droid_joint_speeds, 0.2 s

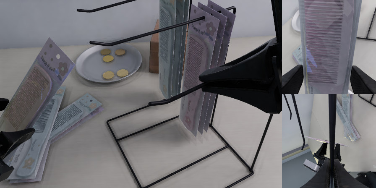R joints 7 51 -38 60 48 29, 197 -105 283, 43 78 -46, -43 -27 -86, 4. L joints -27 58 -18 31 2 -5, 253 181 160, 74 -33 -59, -61 -70 -37, 61. Camera 5 -34 450, 72 3 -69, 0 -100 -4

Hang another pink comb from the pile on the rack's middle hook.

[0.00, 0.00, 0.00, 0.00, 0.00, 0.00, 1.00, 0.21, -0.27, 0.39, 0.96, -0.91, -0.96, 0.44]
